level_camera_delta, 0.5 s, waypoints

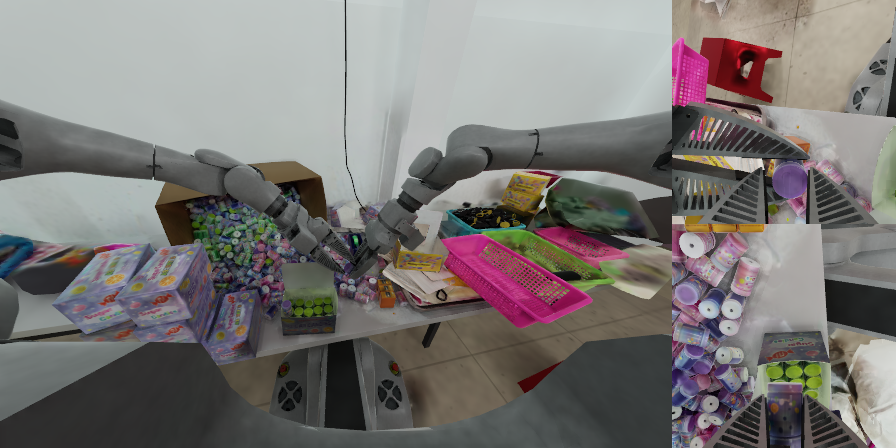R 52 397 410, -49 87 0, 1 0 -100, 28. L 31 374 410, 68 73 2, -70 66 -26, 34. Base. Camera 603, 0 50 86, 100 0 0

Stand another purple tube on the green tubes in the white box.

R495497499500500501511 L497503499499500501491 B500500500
